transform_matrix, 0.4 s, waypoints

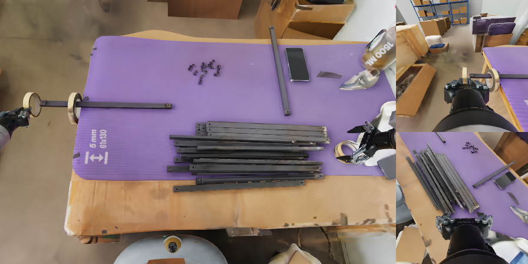R 429 -568 133, 25 23 -94, 84 -54 9, 102. L 584 481 73, 77 7 -64, 3 -100 -7, 17. Camera 161 -16 863, 39 -9 -91, -3 -100 9
right matrix: 0.485 0.839 0.248 0.429 0.813 -0.537 0.227 -0.568 0.323 0.092 -0.942 0.133; gripper: 0.102
left matrix: 0.641 0.026 0.767 0.584 -0.039 -0.997 0.066 0.481 0.767 -0.072 -0.638 0.073; gripper: 0.017

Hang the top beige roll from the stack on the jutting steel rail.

right matrix: 0.567 0.803 0.182 0.425 0.788 -0.594 0.165 -0.633 0.240 0.050 -0.969 0.127; gripper: 0.103
left matrix: 0.643 0.030 0.765 0.587 -0.037 -0.997 0.070 0.482 0.765 -0.074 -0.640 0.067; gripper: 0.013
